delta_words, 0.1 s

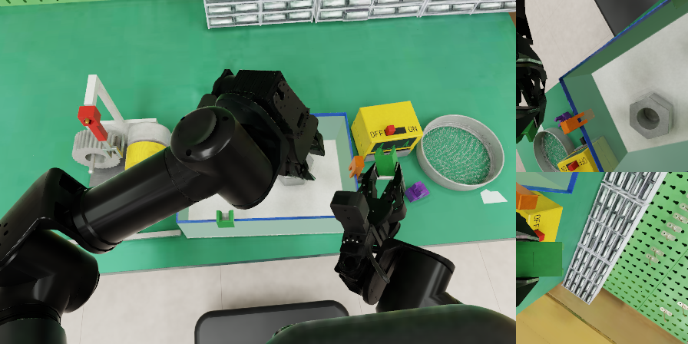R 250 653 302, 38 9 92, 80 -52 -28, 34. L 90 570 278, 46 89 -2, 36 -17 92, 41. Camera 862, 0 91 42, 100 0 0

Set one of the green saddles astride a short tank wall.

R left 23 up 9 near 8 tipaway 5 ccw 4 tipright 6 close 34 L right 30 down 3 away 4 tipnear 3 ccw 2 tipright 3 close 1
